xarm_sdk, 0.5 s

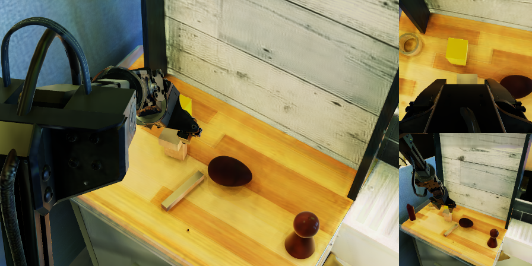R 352 172 80, 44 11 -89, 23 -97 -1, 44. Camera 9 -123 671, 48 35 -80, 58 -81 0
arm.set_servo_cartesian([352.4, 172.3, 80.5, -179.6, -27.0, 13.2])
arm.set_gripper_position(735)

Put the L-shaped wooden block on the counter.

arm.set_servo_cartesian([350.7, 169.9, 63.0, -180.2, -26.8, 13.8])
arm.set_gripper_position(750)
